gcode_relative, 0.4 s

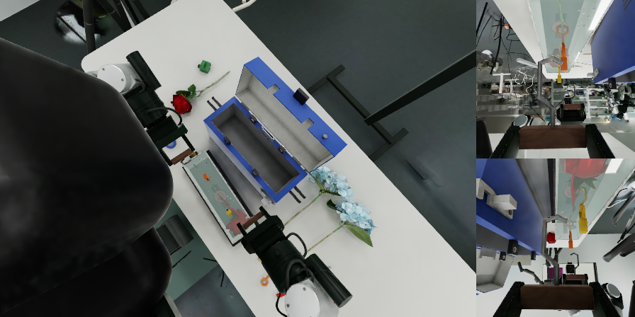R 216 -171 265, 0 79 -62, -100 0 0, 64. L 151 98 270, 0 -85 -53, 100 -1 0, 64. Camera 202 -124 894, 12 18 -98, 82 -58 0

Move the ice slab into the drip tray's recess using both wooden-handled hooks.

T1 G91 G1 X12.1 Y-9.0 Z-4.0 A-0.2 B-0.5 C0.6 S52.9
T2 G91 G1 X11.4 Y16.0 Z-3.6 A0.2 B0.0 C0.5 S53.0
